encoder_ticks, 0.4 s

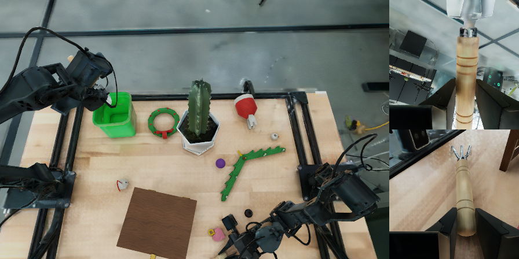R joints 35 118 26 68 5 4, -220 -108 14, -43 80 -42, 88 47 -2, 17. L joints 40 79 75 -57 -48 108, 290 305 283, 78 22 -58, -44 86 -27, 17. Camera -149 -7 843, 40 -2 -91, -3 -100 1
2447,3394,2342,2822,2109,2092,17,2506,2942,2901,1396,1498,3281,17

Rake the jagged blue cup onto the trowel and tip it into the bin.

2447,3394,2342,2822,2109,2092,3,2508,2945,2905,1393,1500,3277,2
